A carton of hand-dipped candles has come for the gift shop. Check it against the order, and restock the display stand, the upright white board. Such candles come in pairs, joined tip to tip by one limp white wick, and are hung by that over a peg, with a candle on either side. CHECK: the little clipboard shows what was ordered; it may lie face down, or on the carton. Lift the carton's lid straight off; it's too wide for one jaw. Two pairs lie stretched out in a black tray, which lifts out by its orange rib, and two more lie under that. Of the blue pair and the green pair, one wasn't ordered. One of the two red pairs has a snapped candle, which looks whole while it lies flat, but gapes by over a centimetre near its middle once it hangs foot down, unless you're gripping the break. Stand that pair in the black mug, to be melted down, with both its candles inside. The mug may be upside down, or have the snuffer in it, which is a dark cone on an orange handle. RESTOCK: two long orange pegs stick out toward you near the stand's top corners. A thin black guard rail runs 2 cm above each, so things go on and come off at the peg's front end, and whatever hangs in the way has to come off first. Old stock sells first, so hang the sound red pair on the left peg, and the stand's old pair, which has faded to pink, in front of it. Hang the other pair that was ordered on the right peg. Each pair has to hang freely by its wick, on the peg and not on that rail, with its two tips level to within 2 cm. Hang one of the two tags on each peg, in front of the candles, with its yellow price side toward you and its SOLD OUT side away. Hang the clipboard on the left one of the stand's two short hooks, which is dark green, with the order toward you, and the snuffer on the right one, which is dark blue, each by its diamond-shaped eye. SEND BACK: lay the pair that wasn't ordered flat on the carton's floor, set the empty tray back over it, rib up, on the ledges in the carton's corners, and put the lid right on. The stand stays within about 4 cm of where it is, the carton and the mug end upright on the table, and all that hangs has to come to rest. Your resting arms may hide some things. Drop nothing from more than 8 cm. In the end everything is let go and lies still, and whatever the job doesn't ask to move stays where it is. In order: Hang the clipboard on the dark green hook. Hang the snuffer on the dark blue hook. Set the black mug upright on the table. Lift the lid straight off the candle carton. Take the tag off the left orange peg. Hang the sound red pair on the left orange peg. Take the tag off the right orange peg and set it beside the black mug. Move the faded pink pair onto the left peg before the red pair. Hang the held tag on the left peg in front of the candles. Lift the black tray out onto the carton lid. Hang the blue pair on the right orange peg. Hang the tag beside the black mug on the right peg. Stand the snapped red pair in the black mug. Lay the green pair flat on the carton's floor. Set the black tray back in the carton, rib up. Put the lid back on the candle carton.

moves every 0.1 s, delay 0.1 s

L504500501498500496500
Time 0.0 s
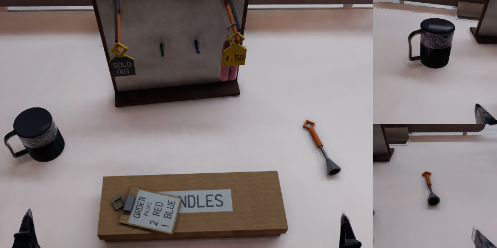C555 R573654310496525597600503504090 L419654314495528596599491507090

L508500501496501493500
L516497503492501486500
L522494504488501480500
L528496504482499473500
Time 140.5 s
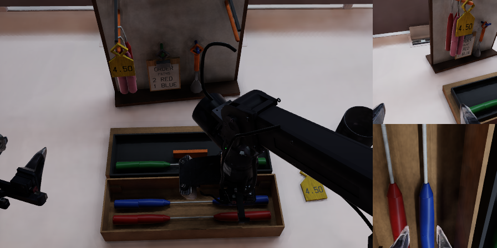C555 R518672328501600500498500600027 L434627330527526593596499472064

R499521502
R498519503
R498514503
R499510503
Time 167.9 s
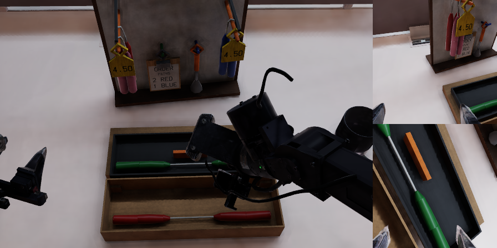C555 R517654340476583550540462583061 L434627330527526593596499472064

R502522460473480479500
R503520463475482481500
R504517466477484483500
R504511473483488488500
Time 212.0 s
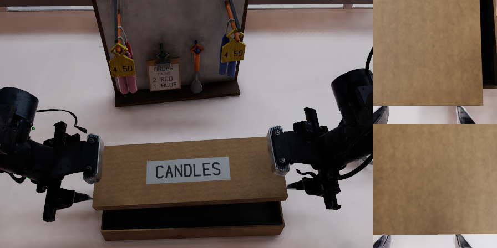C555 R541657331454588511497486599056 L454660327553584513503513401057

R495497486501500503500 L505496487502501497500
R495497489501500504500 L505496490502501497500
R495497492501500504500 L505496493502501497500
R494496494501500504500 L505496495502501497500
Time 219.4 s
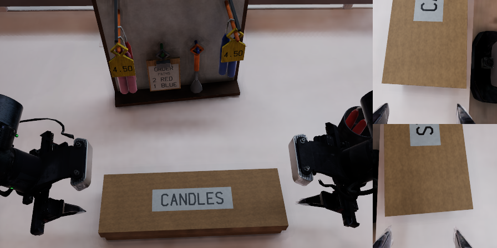C555 R546655324444582511508493599056 L452653320556582513513506401057

R523483508511533499500 L474478515514464499500
R523481510512535502500 L472475517516462495500
R523480511512535504500 L472475518516461492500
R524480511513535508500 L472474519516462488500
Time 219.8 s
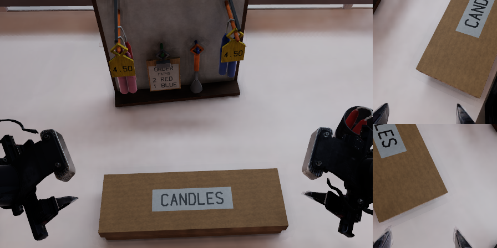C555 R550647324449576541543481588056 L448644322552572546551518416057

R524479511514534510500 L471472519517463486500
R524478512514533513500 L471471519518465482500
R524476513515532515500 L471469518519467480500
R524476512515530518500 L472471517518471480500
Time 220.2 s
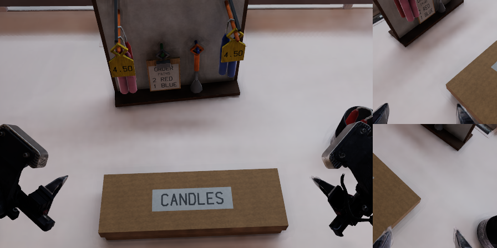C555 R554640325455561566571479567056 L444636325544553573579516441057

R524475512516529520500 L473472516517474482500
R523476511516525520500 L476477513513479487500
R522477510515523518500 L478481510511483491500
R520482508511518513500 L482488508507487496500
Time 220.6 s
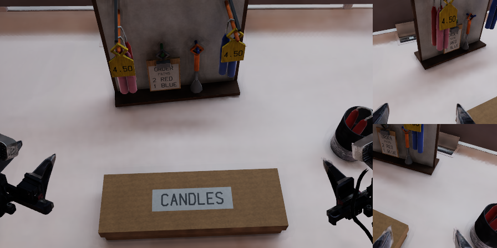C555 R558632326465534587592494539056 L439628329534528590593501464057

R519486507508515509500 L484492507504490499500
R517492506505511504500 L484494506503491501500
R515495505503509500500 L485495505503492502500
R514497505502508498500 L485495505503492502500
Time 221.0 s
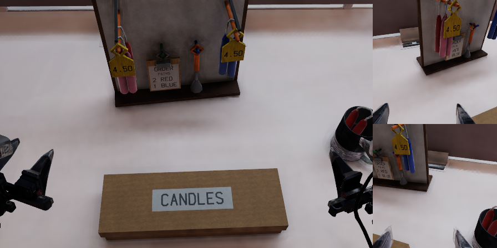C555 R559629327469523592595503532056 L438627329533525591594498467057

R514497505502508498500 L485495505503492502500
R515497504502507498500 L488496504502493502500
R515497504502507498500 L492498502501496501500
R510499503501506498500 L496499501
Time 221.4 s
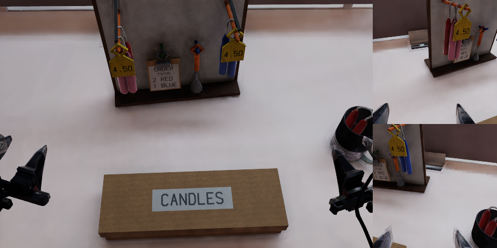C555 R561628328471523593596502529056 L435626331527523593596500472057

R506499502501503499500 L498499501
R503499501
hold
hold
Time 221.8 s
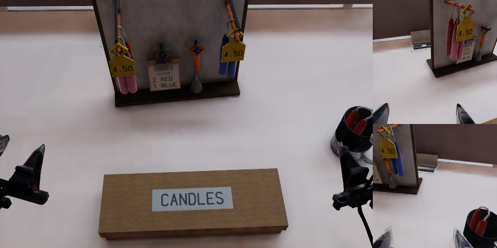C555 R563628328475522594597501525056 L435626331526523594596500473057

hold
hold
hold
hold
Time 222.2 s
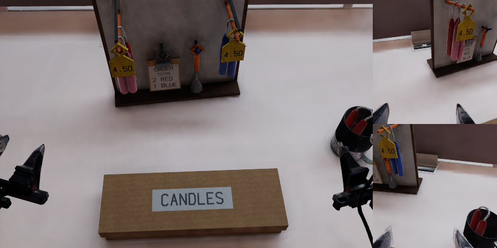C555 R563628328475522594597501525056 L435626331526523594596500473057

hold
hold
hold
hold
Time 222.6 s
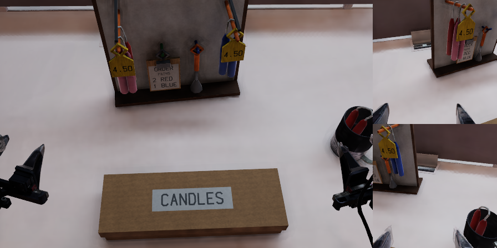C555 R563628328475522594597501525056 L435626331526523594596500473057

hold
hold
hold
hold
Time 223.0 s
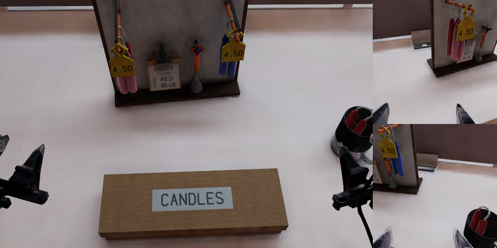C555 R563628328475522594597501525056 L435626331526523594596500473057

done
